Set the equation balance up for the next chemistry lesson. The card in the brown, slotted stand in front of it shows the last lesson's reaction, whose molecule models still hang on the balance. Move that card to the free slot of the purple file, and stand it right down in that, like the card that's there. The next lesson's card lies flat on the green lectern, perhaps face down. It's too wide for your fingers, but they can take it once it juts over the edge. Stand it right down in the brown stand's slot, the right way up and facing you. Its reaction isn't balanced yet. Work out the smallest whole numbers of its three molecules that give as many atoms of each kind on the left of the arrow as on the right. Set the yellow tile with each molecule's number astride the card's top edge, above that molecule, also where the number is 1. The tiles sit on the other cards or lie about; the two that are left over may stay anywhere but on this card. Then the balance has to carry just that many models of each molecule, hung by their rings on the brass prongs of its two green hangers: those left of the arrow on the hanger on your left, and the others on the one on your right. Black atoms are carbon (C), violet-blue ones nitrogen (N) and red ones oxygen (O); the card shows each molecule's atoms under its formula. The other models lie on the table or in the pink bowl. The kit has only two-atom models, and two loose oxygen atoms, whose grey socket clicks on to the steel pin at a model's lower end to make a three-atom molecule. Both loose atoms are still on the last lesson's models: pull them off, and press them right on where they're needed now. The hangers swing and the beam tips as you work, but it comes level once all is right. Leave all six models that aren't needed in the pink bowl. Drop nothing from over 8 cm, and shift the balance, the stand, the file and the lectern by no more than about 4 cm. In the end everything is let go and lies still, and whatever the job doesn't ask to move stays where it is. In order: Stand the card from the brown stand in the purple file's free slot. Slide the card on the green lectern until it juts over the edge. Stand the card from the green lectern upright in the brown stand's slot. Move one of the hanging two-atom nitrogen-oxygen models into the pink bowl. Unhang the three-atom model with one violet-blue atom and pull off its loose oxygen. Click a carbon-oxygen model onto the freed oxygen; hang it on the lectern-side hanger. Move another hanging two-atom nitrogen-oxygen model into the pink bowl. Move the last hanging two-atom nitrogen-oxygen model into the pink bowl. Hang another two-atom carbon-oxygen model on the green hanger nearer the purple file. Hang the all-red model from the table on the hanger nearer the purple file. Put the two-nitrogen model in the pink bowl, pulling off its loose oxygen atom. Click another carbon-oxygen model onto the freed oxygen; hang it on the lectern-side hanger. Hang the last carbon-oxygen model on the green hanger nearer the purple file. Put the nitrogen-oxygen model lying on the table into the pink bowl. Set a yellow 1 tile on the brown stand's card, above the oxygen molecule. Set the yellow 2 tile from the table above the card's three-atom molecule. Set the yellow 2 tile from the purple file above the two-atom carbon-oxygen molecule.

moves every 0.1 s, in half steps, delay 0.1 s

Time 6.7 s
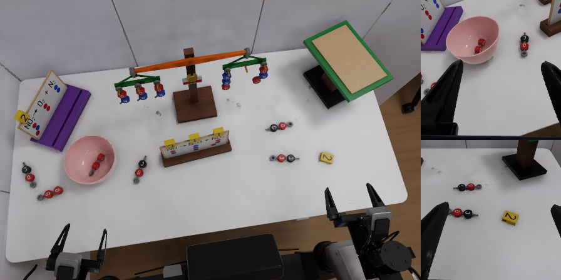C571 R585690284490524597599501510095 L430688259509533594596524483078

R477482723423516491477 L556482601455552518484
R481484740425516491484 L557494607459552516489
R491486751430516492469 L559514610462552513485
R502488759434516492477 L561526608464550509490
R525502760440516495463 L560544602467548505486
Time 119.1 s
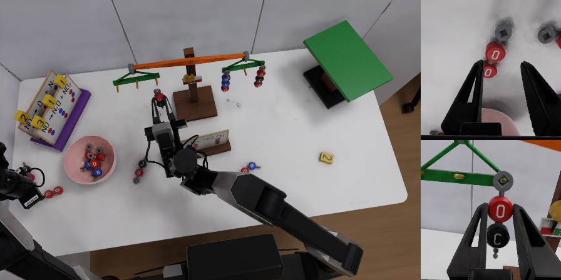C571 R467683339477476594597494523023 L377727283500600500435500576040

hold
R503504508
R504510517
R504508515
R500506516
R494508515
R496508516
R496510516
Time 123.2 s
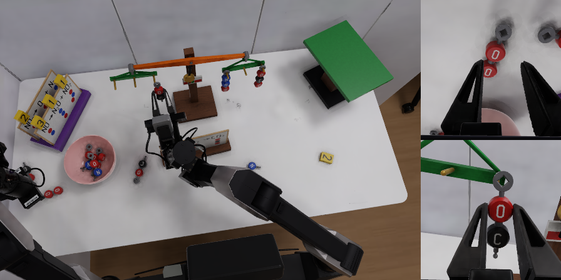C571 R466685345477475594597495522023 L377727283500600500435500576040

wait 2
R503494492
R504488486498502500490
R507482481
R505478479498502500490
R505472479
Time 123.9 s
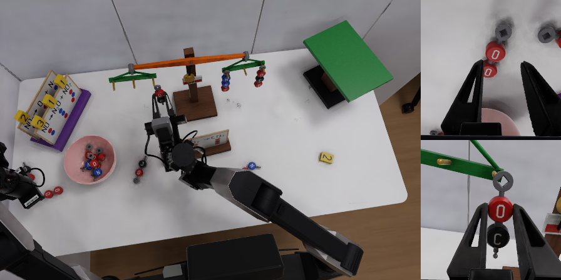C571 R467686343478478595598494521023 L377727283500600500435500576040

R505468477500502502490
R503474482
R498480486
R497486492
R499490494
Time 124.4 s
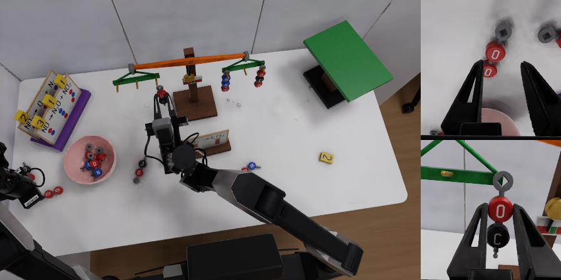C571 R468684341481479596598494518023 L377727283500600500435500576040

R497490493
R497490493
R499490494
R499490494
R499490494
R499490494
R499490494
R497490493
R497490493
R499490494
R499492496
R499490496
R499492496
R499492496
R499492496
R499492496
R499492496
R499492496
R499492496
R499492496
R500494498
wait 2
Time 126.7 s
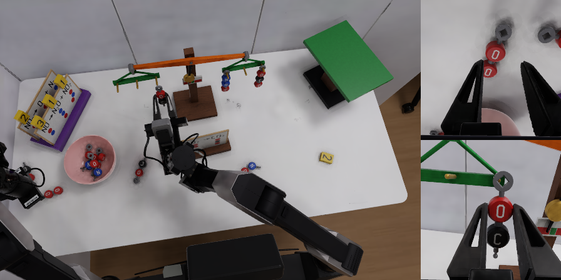C571 R468683341480479596598494519023 L377727283500600500435500576040

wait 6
R497508504
R493514507
R493514507
R494514511
R496514516
R496510514
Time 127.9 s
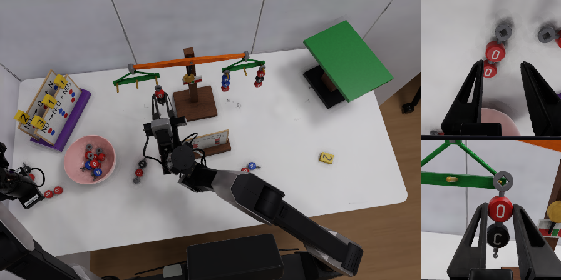C571 R467682341480478596598495519023 L377727283500600500435500576040

R496510516
R497510518
R497510518
R498510512
R499508508
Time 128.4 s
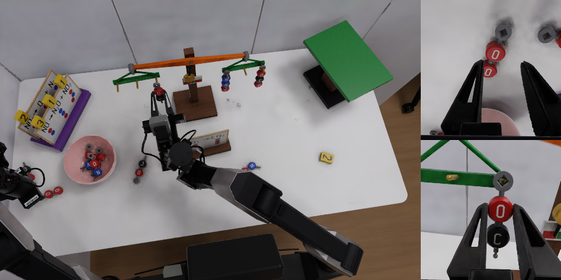C571 R466683343480478596598494519023 L377727283500600500435500576040

R499506506
R501504504
R501504504
R499504504
R499504504
R499504504
R501504504
R499504504
R499504504
R501504504
R501504504
R499504504
R499504504
R501504504
R501504504
R499504504
R499504504
R501504504
R501504504
R501504504
R499504504
R499504504
R499504504
R500504502
R499504508
R498506514
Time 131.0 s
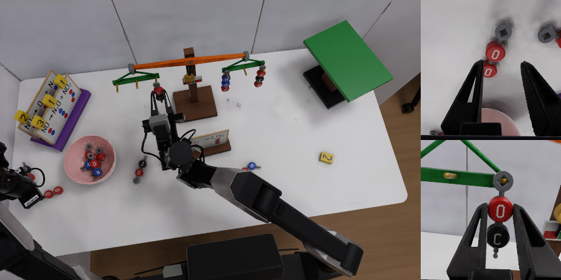C571 R466684344480478596598494519023 L377727283500600500435500576040

R500506512
R499506508
R499504504
R500504502
R500504502
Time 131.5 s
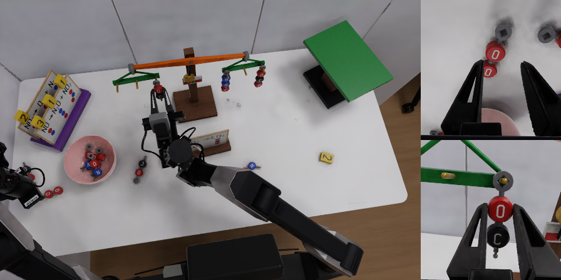C571 R466684345480478596598494519023 L377727283500600500435500576040

R500504502
R500504502
R500504502
R500504502
R500504502
R500504502
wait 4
R499496506 L506522501
R498492512 L514544502
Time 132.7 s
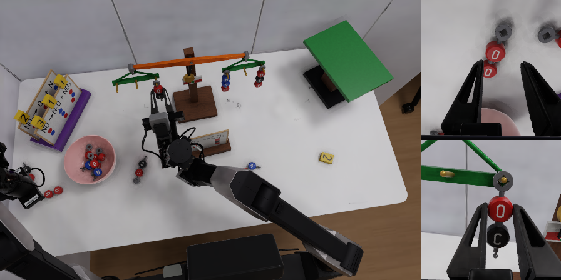C571 R466684346480478596598494519023 L377727283499600500435500576040

R499494508500500500515 L514552500
R499496504500500502515 L508548497
R503500480500500502513 L502528498
R508506461 L502512498
R508510447 L502502500500498500461
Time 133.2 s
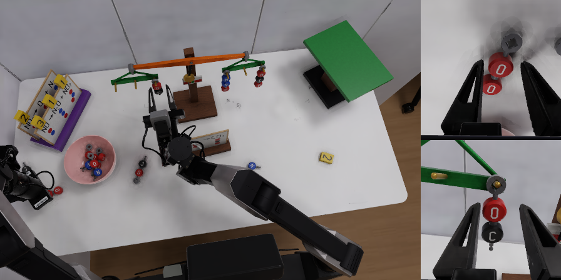C571 R467685346481479596598495518037 L379736283500600500435500576040

R505504440 L500502500500498500461
R502490458 L500502500500500500474
R499488480 L500502500500500500478
R499490492 L500502500500500500478
R501494496 L500502500500500500478
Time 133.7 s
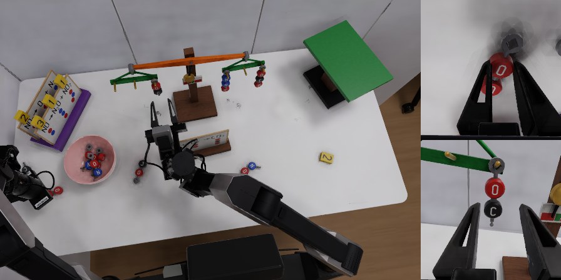C571 R467688338480479596598495519037 L379736283500600500434500575023

R501496496 L500486500
R501496496 L500472500
R501496496 L500466500
R501496496 L498478502
R500496498 L498484502
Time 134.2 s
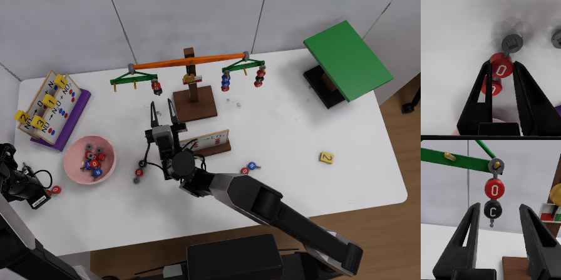C571 R468687338480479596598495519037 L379732283500600500434500575023

R500496498 L498484500
L500482500
L500482500
L498482500
L498482500
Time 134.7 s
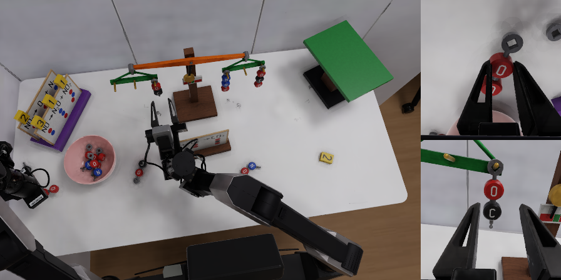C571 R468687338481479596598495519037 L380728283500600500434500575023

L498486500
L498492502
hold
hold
hold
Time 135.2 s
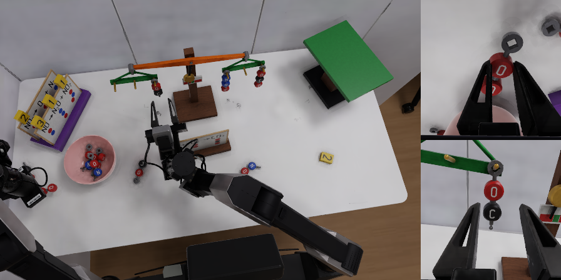C571 R468687338481479596598495519037 L379726283500600500434500575023

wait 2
R550500487496500487500 L525454508507520521490
R601502474494502473500 L550408517516540541490
R634484467492504471500 L580384534525554552490
R644464471494504475500 L589394541526556554490
R644462471494504475500 L604416546523558552490
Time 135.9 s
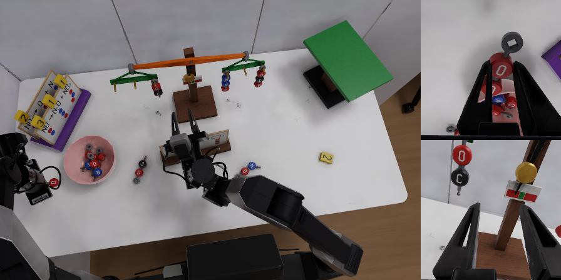C571 R484692332478489597595477519037 L388710287473595513458476588023

R642468470494506475500 L614432551521558552490
R642472470494506475500 L621444554521558552490
R640476470494504475500 L627452557519558549490
R642480468492504473500 L627458559519558549490
R642480468492506473500 L626460561519558549490
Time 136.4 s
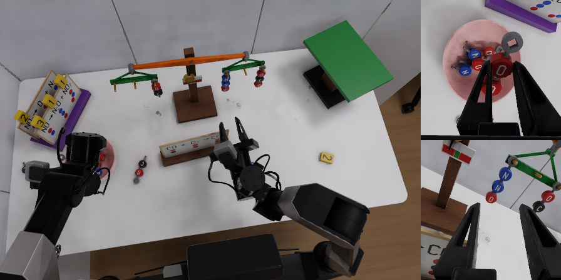C571 R516690325479503598586453520037 L414694300447571547518455588023

R642476468494506475500 L618464564519556549490
R642476468496506475500 L611470569521556552490
R644478469496506475500 L598478573521554552490
R644480467494506475500 L588482574521554550490
R596476480499508490500 L573488579521552548490
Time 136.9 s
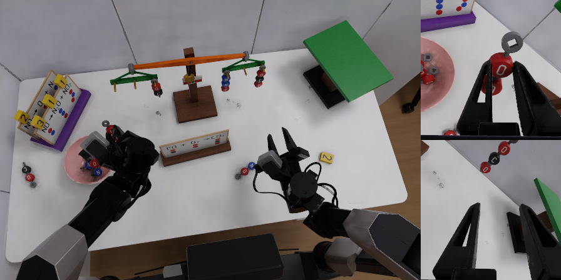C571 R547691317483517597569432524037 L440684318455535582575465557023

R548472493506508503500 L566492585521552550490
R512488500 L544502583517540539490
L521512576511524524490
L502510545504510513490
L497502518
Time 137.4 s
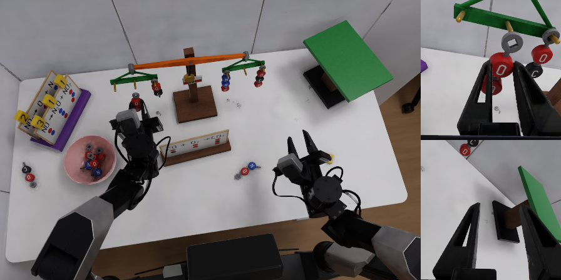C571 R556687315487516598569431521037 L453684336479513597597489523023

L498496502
L500496500
L500496500
L498496500
hold
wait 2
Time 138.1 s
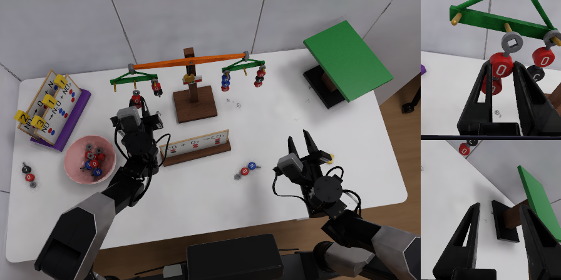C571 R556687315487516598569431521037 L453683338479512597597490522023

hold
L498500502
L497502504
L497504510
L496506514
L496504514
L498508514
L498506514
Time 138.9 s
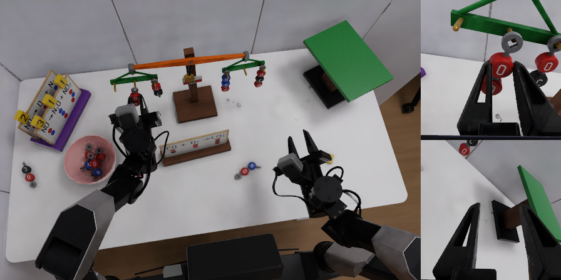C571 R556687315487516598569431521037 L452683339479511597597490522023

L498506514
L499504508
L499504504
hold
hold
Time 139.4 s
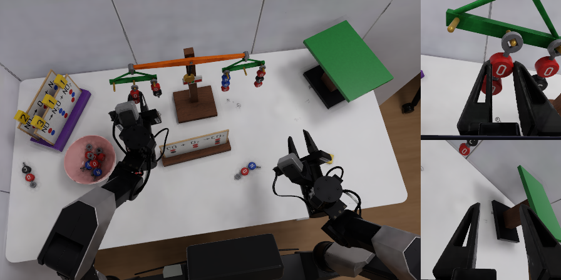C571 R556687315487516598569431521037 L451684341479511597597489522023

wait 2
L499500510
L497498520
L496498516500498500516
L497500508500498500516
L500500502500500500514
hold
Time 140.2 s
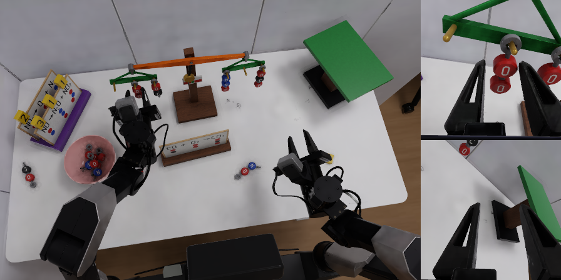C571 R556687315487516598569431521037 L451684344479511597597490522037

hold
hold
hold
L507496469
L513494437
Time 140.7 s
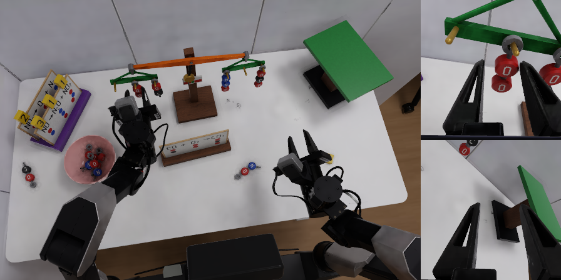C571 R556687315487516598569431521037 L451684344478512597597490523038

L560500452502500502500
L601506485506502503500
L631526515503506507500
L638536526501504508500
L639530532503502507500
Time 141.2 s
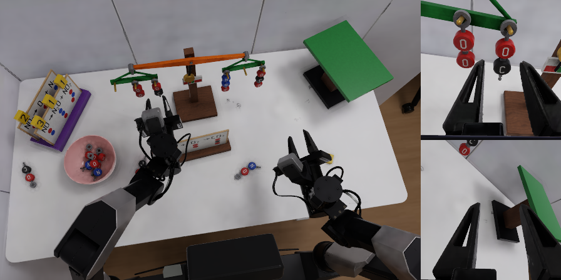C571 R556687315487516598569431521037 L468685339477508597597492523038

L639530532503504507500
L639530532503504507500
L637530530503502507500
L637530530503502507500
L637530530503502507500
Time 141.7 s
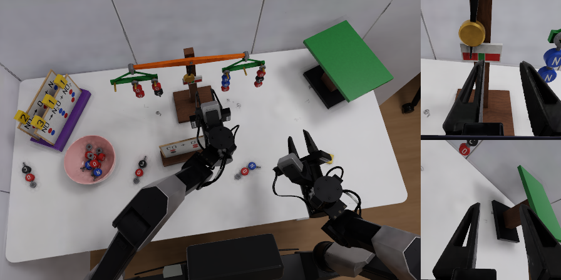C571 R556687315487516598569431521037 L499690347478504597597498522038

L586522517
L538512504
L508502499
L498492500
L500494498
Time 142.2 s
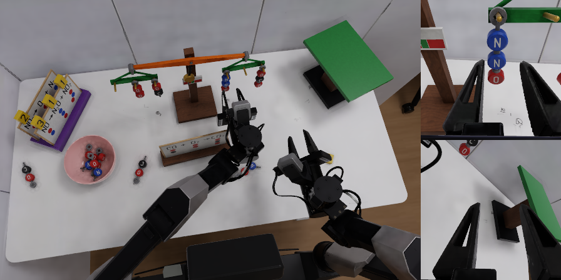C571 R556687315487516598569431521037 L514695350479503598598501521038

L498496498
L500498498
hold
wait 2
L493496523
L485492546502498498500
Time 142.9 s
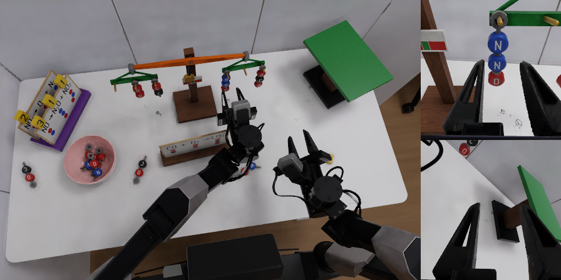C571 R556687315487516598569431521037 L514694350479503598598500521038

L480494556
L483506550
L494506527
L499502510
L502504502500502502462
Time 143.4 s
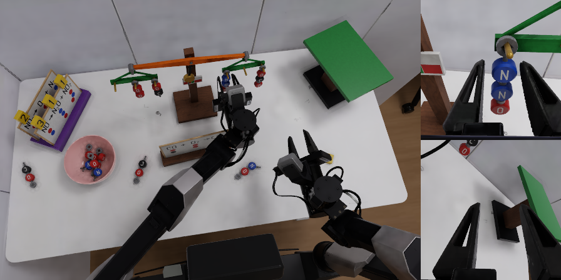C571 R556687315487516598569431521037 L511693360477502597597499523038

L502500500500502500462
L502500500500500500476
L502500500500500500478
L502498500500500498478
L502500498500502500478
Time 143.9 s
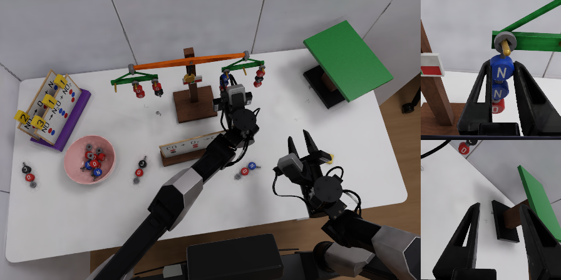C571 R556687315487516598569431521037 L511693360478501597597499522023

L504498484
L508496471
L509490463
L511492465
L510496471
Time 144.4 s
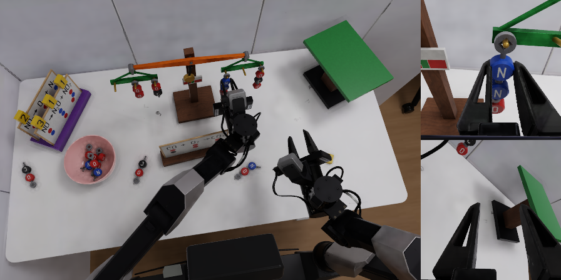C571 R556687315487516598569431521037 L511692356478501597598500522023

L507496483
L506496487
L504494486
L505494482
L507492483
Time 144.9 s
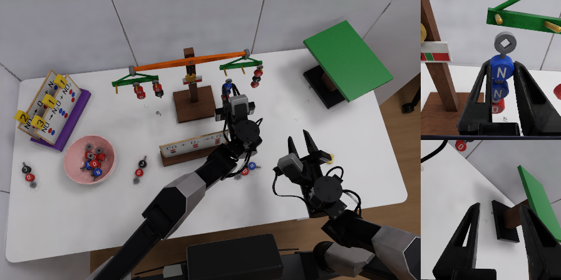C571 R556687315487516598569431521037 L512692352478502598598500522023

L507492483
L504494486
L503496492
L503498496
hold
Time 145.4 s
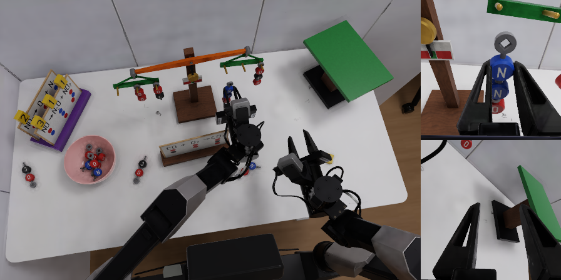C571 R556687315487516598569431521037 L513691350478502598598500522023

hold
hold
hold
hold
hold
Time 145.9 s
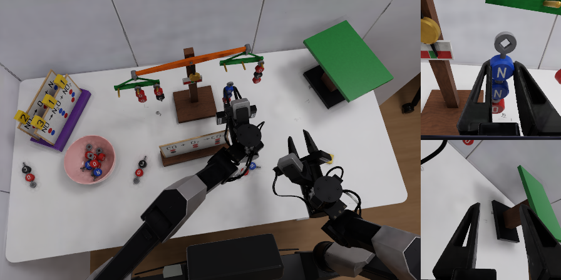C571 R556687315487516598569431521037 L513691349478502598598500522023

hold
hold
hold
hold
hold
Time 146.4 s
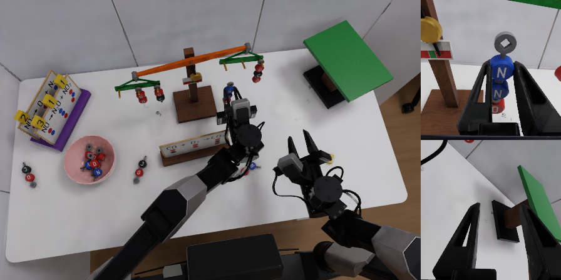C571 R556687315487516598569431521037 L513691349478502598598500522023

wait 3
R464496466495470503500 L503488464498530500490
R431492431493438505500 L505476426496562499490
R420478409495426509500 L499460399496578497490
R423470406496428512500 L496454386497586495490
R423474406497428510500 L493462384494586499490
R423474408497426510500 L486466391494580501490
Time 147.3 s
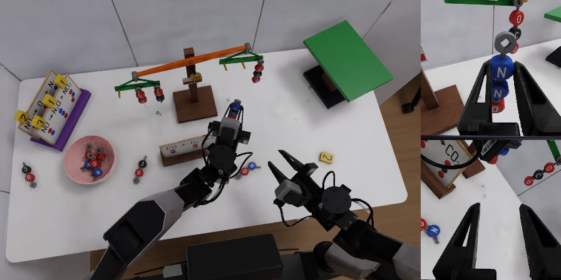C571 R538688298439523576549436559037 L518686331533504594594500467023

R422478410495426509500 L484466401496574499490
R422480412495428509500 L489468407496572497490
R453488449497458506500 L489472409496572499490
R482500487498488500500 L491472410496572499490
R496500501 L491470412496572499490
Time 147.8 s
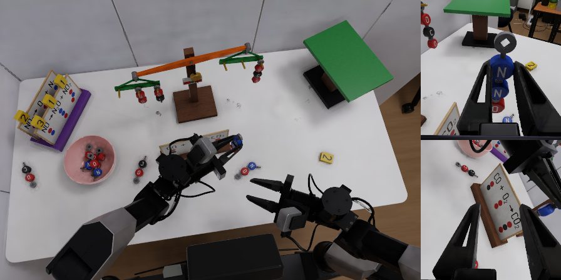C571 R523684280408519534517442579037 L518678305587506550550497413023

R496498499 L493470412496572499490
L492468414496572499490
L495466412496572499490
L497478453498542500490
L499490492498510500490
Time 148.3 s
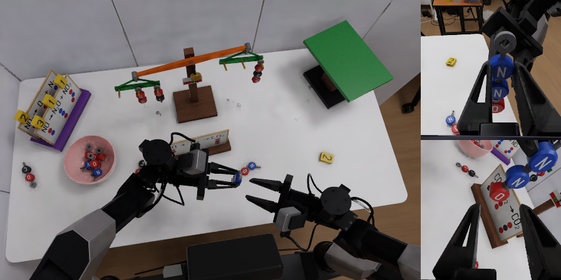C571 R523684279408519534517442579037 L517671281599507488489493401023

L497498506
hold
L497502504
L498504502
L498504502
L499502504
L499502504
L499502504
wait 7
R485502506500502498500
R474504510
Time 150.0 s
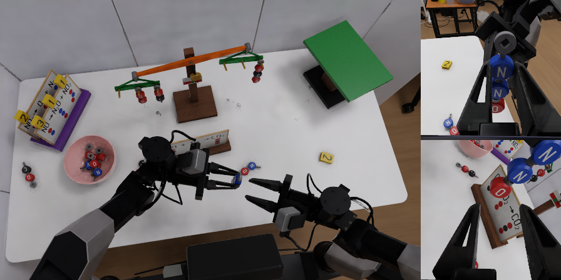C571 R522683280408519535517441579037 L517670281599507486487494401023

R469506508501500496500
R473508506
R484506502
R488506502
R487504504
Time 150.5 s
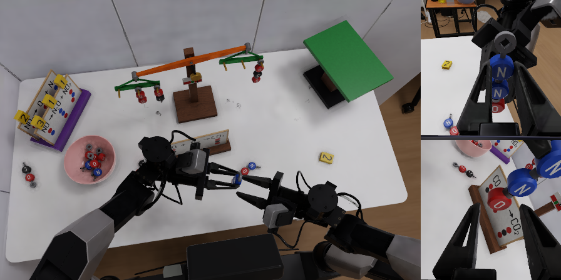C571 R517684282409521536517441579037 L517670281599507486487494401023

R485504504
R483506504
R483506506
R487506504
R494504501
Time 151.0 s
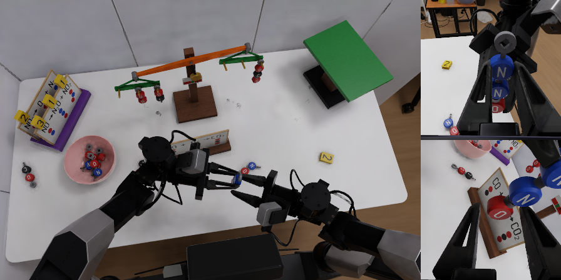C571 R514685283409521535517440578037 L517670281599507486487494401023

hold
R500500500498502500462
R500500500498502500462
R500498500500500500477
R500498500500500502477
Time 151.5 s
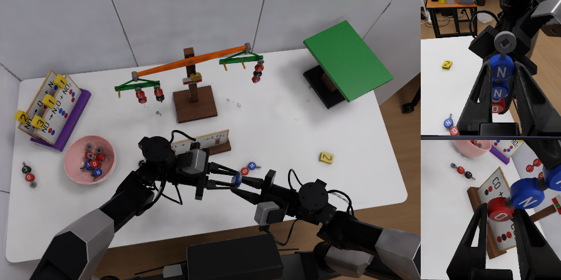C571 R513685283409521536517440578023 L517670281599507486487494401023

R500498498500500502477
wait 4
R500506500 L500494498
R500516500 L500486498
R500524500 L502480498
R500530500 L502476500
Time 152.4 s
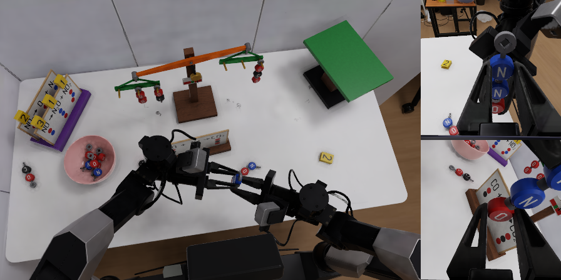C571 R513685283409518537519439577023 L517670281599508486487492401023

R500534500497500493490 L500474498
R500540500495498491490 L500470498505502497490
R500544498493498491490 L500468498507502495490
R500540500493500493490 L500470498507500497490
R500524502 L502482498
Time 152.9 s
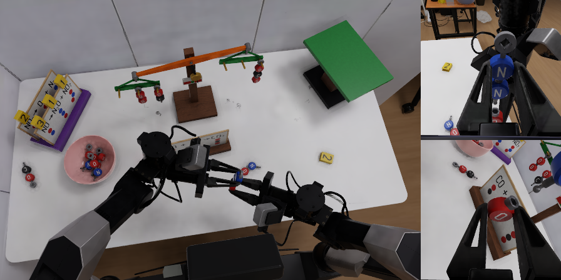C571 R513689283409520536518440578023 L517665282599507486487493401023

R500520502 L502484498
R500516502 L502488498
R500512502 L500494498
R502508500
R502506500
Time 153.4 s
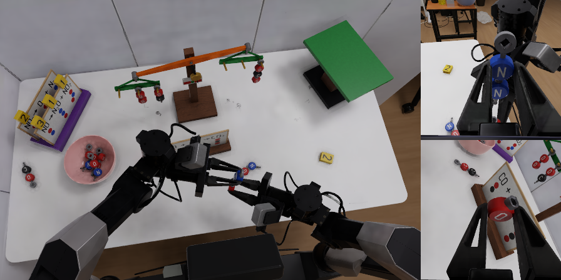C571 R513692283409520536517440578023 L517663282599507486487493401023

R502504500
R502504500
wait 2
R502504500
R502504500
hold
L454522513492482513490
L405542527484462526490
L374548534479450533490
L372544534481450534490
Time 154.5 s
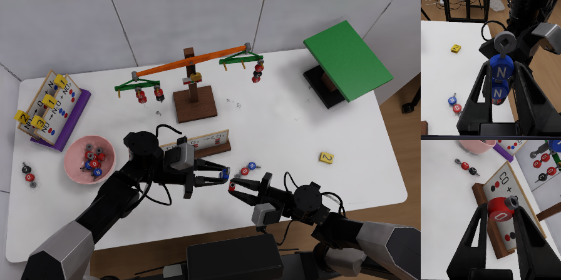C571 R513692283409520536517440578023 L507669285598519501504486401023

L374548534481452532490
L374548534479452531490
L372550534479450533490
L373548536479450533490
L373546536481452532490
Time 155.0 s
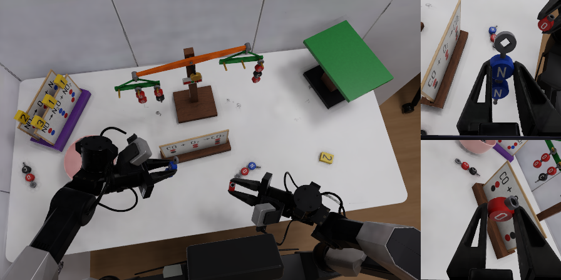C571 R513692283409521536517440578023 L476682292580550533549477416023

L373548536481452532490
L372550534481450532490
L374548534481450532490
L374550534479452531490
L376552534479452531490
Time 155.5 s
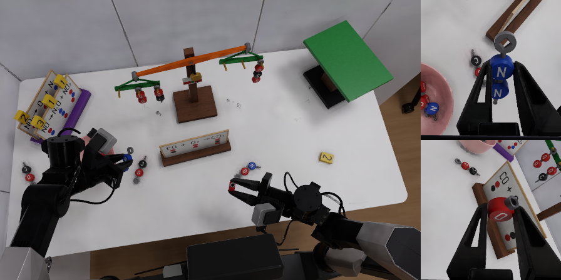C571 R513692283409521536517440578023 L445693300544575550583487446023

L374552532479452531490
L374554530479452531490
L384558530482456528490
L397566527484460526490
L439580517490474515490
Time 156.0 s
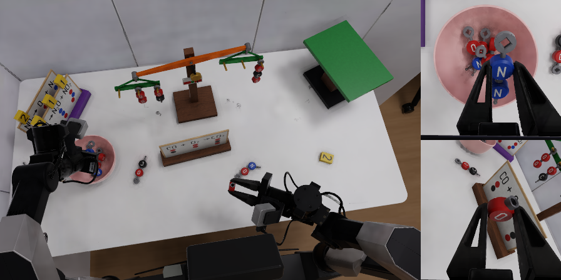C571 R513692283409521536517440578023 L416707307501589545598508484023

L475590508495490503490
L495564495496498499518
L497526495496498499518
L498502502500498500515
L497498504
